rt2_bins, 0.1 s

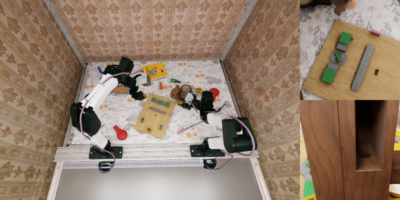R 307 -159 131, 58 76 -28, 80 -48 35, 40. L 298 55 242, -1 -71 -71, -100 1 0, 80. Camera -169 16 958, 49 2 -87, -1 -100 -3

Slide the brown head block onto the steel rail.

0 128 130 128 127 125 131 255 128 128 128 128 128 128 34
